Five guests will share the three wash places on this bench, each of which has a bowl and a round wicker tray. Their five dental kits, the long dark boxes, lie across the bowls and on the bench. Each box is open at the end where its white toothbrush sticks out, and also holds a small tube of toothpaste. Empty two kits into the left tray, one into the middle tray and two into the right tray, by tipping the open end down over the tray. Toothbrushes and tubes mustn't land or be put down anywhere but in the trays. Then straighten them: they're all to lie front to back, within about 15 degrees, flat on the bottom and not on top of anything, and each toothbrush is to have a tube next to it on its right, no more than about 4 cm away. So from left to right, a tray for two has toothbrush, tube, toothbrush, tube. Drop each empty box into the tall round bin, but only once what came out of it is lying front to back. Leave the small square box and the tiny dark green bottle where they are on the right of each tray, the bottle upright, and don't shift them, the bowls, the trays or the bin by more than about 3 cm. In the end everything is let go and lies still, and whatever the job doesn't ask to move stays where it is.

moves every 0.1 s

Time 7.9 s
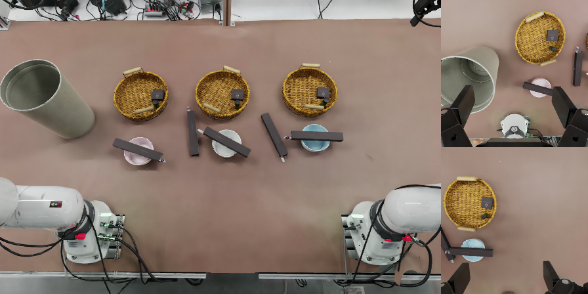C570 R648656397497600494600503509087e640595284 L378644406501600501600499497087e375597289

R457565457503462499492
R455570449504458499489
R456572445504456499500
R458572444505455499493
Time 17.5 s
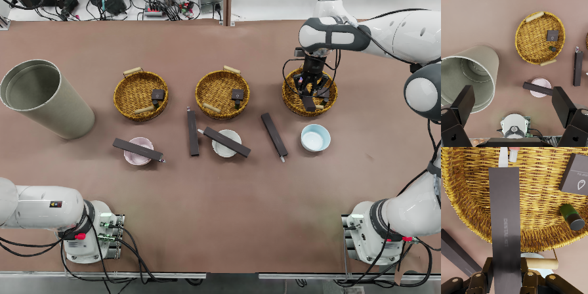C570 R587740391500588453600501501035e623618327 L378644406501600501600499497087e375597289

R505473456
R505474456500498500490
R505475456
R504476456
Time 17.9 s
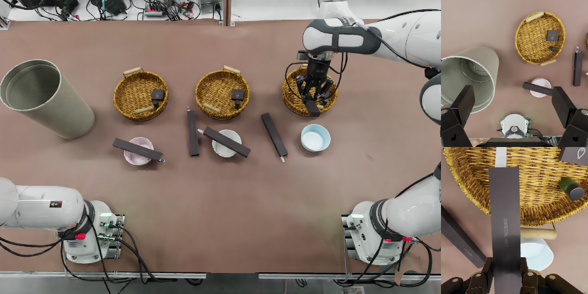C570 R587732381500588452600501502035e624611318 L378644406501600501600499497087e375597289

R504477456
R504472459500499500490
R505466462
R505453472499500500490
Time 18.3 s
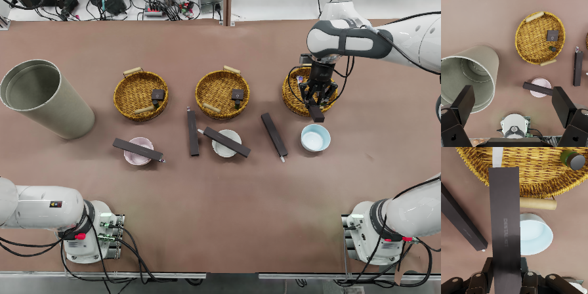C570 R587726372500587450600501502035e626606311 L378644406501600501600499497087e375597289

R504442482
R503445489499500500490
R503453495
R503471498
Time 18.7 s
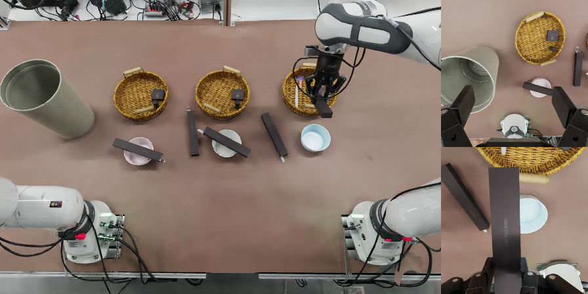C570 R587709368500586449600502503035e628602303 L378644406501600501600499497087e375597289

R503487499
R503497498
R503500498
R503500498
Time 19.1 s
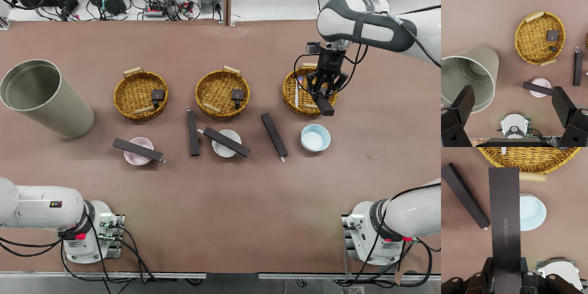C570 R588707369500586449600501503035e628601302 L378644406501600501600499497087e375597289

R502500498
R502500497
R501500497
R501499498
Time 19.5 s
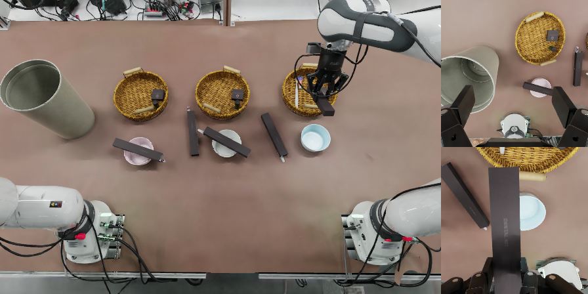C570 R588708368500586448600501502035e628601302 L378644406501600501600499497087e375597289

R500499498
hold
hold
hold
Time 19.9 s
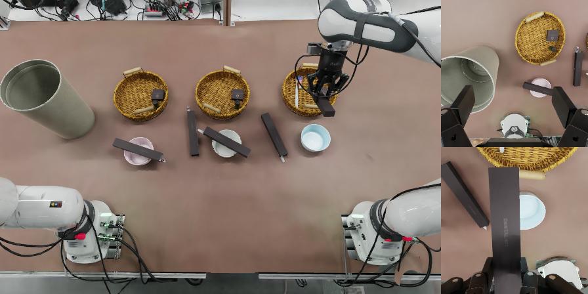C570 R588707368500586448600501502035e628601302 L378644406501600501600499497087e375597289

hold
hold
R499502502
R499502502
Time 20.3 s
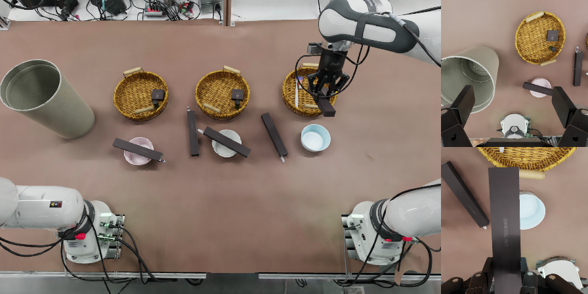C570 R588707368500586449600501502035e628601301 L378644406501600501600499497087e375597289

R499501502
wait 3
R493503497501497500490
R486506493502494500490
R469513482505485500490
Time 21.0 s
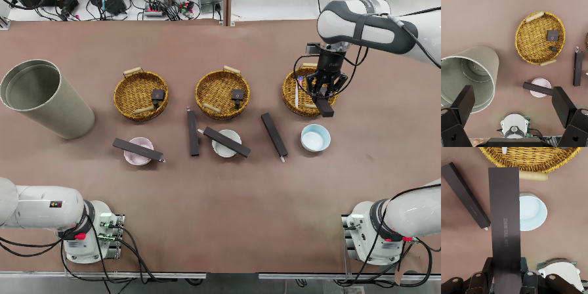C570 R586708368501587450600502504035e627601301 L378644406501600501600499497087e375597289

R454519473507478500490
R439525462510469501490
R432529456512462501490
R430530454514459502490
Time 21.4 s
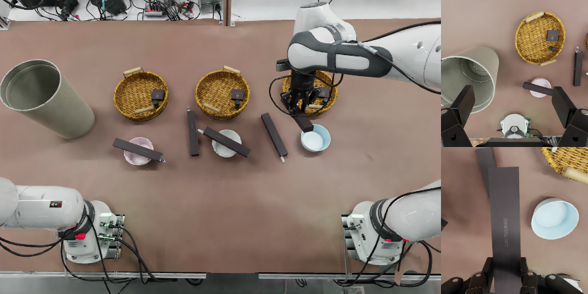C570 R565716357510591459596503529035e622601298 L378644406501600501600499497087e375597289

R430530455514457504490
R431531457513457505490
R431532460512457506490
R428534463511458507490
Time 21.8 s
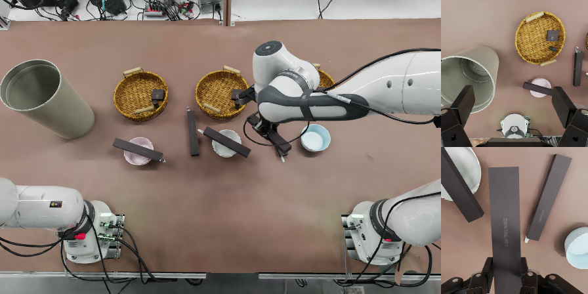C570 R545723343516596475580502560035e617601294 L378644406501600501600499497087e375597289

R424536464509458508490
R421539464507457509490
R418540464506457509490
R415539464505457510490
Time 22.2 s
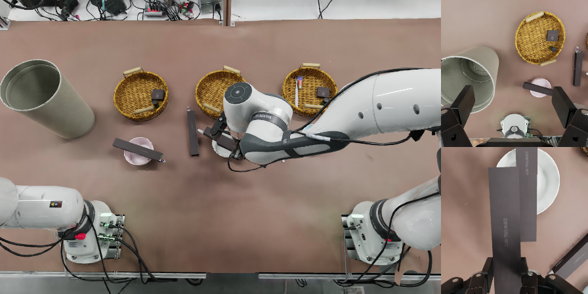C570 R520733327512599493546501589035e607605296 L378644406501600501600499497087e375597289

R411538464504458510490
R415541466503461510490
R420544469502465509490
R435550478501473506490
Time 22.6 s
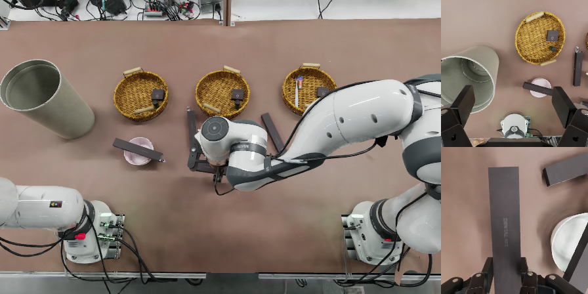C570 R497743315502600499512500599035e596613300 L378644406501600501600499497087e375597289

R448556485500479504490
R463557495500486502490
R473556502501491501490
R481547506501494500490
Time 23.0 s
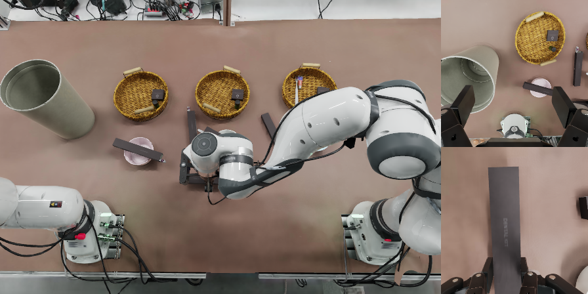C570 R488757310499600498501502600035e586623304 L378644406501600501600499497087e375597289

R486538506502495499490
R488526506502495499490
R490518506503496499490
R491512506503496500490
